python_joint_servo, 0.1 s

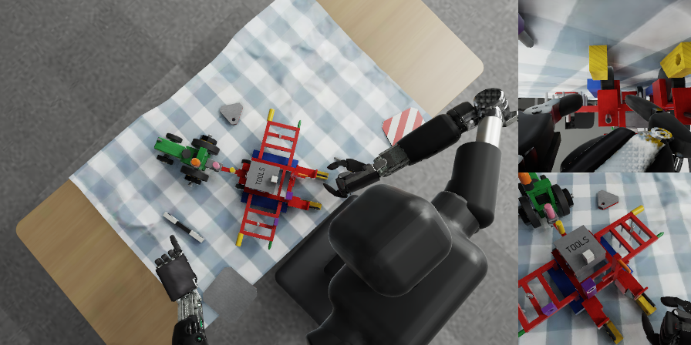R joints -41 -72 65 -125 117 9 1, 224 -97 56, 71 43 -55, -51 86 3, 43, tips 16 17 146, -1 83 140, -2 40 81, -17 39 79, -33 39 78. L joints -77 91 -91 -99 -1 20 42, 382 325 144, 64 -29 -71, 56 -45 69, 42, tips 6 21 147, 21 85 138, 14 40 79, 28 40 75, 44 41 72. Camera 292 112 1104, 7 -7 -99, -70 -72 0
right.servo_j([-0.721, -1.261, 1.139, -2.175, 2.049, 0.166, 0.018])
right.gripper.move(0.043)
right.move_thumb(0.016, 0.017, 0.146)
right.move_index(-0.001, 0.083, 0.140)
right.move_middle(-0.002, 0.040, 0.081)
right.move_ring(-0.017, 0.039, 0.079)
right.move_little(-0.033, 0.039, 0.078)
left.servo_j([-1.343, 1.581, -1.595, -1.724, -0.024, 0.342, 0.736])
left.gripper.move(0.042)
left.move_thumb(0.006, 0.021, 0.147)
left.move_index(0.021, 0.085, 0.138)
left.move_middle(0.014, 0.040, 0.079)
left.move_ring(0.028, 0.040, 0.075)
left.move_little(0.044, 0.041, 0.072)

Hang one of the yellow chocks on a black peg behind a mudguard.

right.servo_j([-0.725, -1.251, 1.146, -2.160, 2.067, 0.162, 0.014])
right.gripper.move(0.041)
right.move_thumb(0.016, 0.018, 0.146)
right.move_index(-0.001, 0.082, 0.140)
left.servo_j([-1.336, 1.581, -1.587, -1.724, -0.027, 0.342, 0.733])
left.gripper.move(0.048)
